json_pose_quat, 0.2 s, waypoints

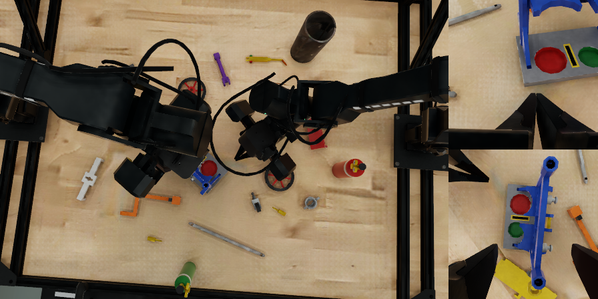R 89 -71 173, 14 21 -97, 83 -55 0, 59. L 74 49 48, 50 -58 -65, -76 -65 0, 0. Camera 148 21 756, -12 -1 -99, -7 100 0
{"right": {"position": [0.089, -0.071, 0.173], "rotation": [0.061, -0.874, -0.469, -0.113], "gripper": 0.059}, "left": {"position": [0.074, 0.049, 0.048], "rotation": [0.174, 0.824, -0.379, 0.383], "gripper": 0.000}}

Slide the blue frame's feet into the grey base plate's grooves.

{"right": {"position": [0.076, -0.089, 0.183], "rotation": [0.061, -0.840, -0.527, -0.114], "gripper": 0.065}, "left": {"position": [0.074, 0.048, 0.050], "rotation": [0.176, 0.824, -0.377, 0.384]}}
